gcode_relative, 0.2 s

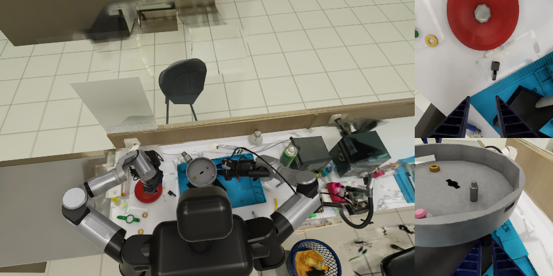R 411 -91 136, 24 89 -38, 97 -22 11, 15. L 329 199 172, 0 1 -100, 87 -50 0, 36. Camera -83 -35 1323, 50 -3 -86, -11 -99 -2

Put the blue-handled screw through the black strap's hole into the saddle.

T1 G91 G1 X-0.8 Y1.0 Z-2.6 A3.2 B1.6 C-0.3 S0.0
T2 G91 G1 X0.0 Y0.0 Z0.0 A0.0 B0.0 C0.0 S36.6
